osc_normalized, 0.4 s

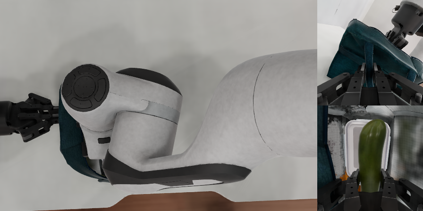R 312 63 111, 3 -3 -100, -7 100 -3, 35. L 338 177 107, 3 -100 -4, -83 -5 55, 12. Camera 142 -23 1010, 22 -1 -97, -5 -100 0

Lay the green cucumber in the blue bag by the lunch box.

[-0.001, 0.001, 0.001, 0.002, 0.002, 0.002, -0.28, 0.000, 0.011, -0.009, 0.007, 0.000, 0.006, 1.00]
